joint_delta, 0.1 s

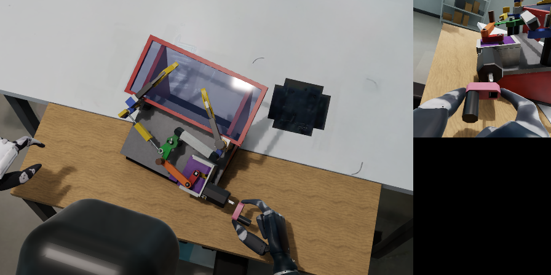R joints 2 -12 4 -16 -14 4 21, 367 -97 75, 25 94 -25, 93 -16 32, 40, tips 2 85 169, 1 144 182, -12 97 120, -32 101 120, -51 103 119. L joints 18 47 30 -44 12 11 -21, 310 324 214, 53 -50 -69, 82 8 57, 35, tips -13 107 157, -14 164 162, 5 116 106, 20 117 104, 41 119 105. Camera -16 -147 1315, 39 13 -91, 31 -95 0

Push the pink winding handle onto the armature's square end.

R498504504505493494496460t500500500 L496499499497501502501504t500501500i500500500m500500500
